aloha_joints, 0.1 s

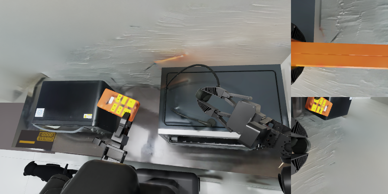R joints 69 -62 -94 -142 -65 9 44, 342 -232 651, 55 80 -24, 78 -38 51, 29. L joints 38 23 -26 -132 89 -18 -5, 353 104 320, 96 -27 0, 0 0 100, 40. Camera 150 -199 1215, 31 24 -92, 8 -97 -22
[0.659, 0.400, -0.448, -2.305, 1.548, -0.312, -0.079, 0.42, 1.209, -1.078, -1.636, -2.472, -1.134, 0.160, 0.766, 0.31]

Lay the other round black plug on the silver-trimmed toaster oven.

[0.659, 0.400, -0.448, -2.305, 1.548, -0.312, -0.079, 0.00, 1.188, -1.045, -1.583, -2.423, -1.105, 0.086, 0.824, 0.00]
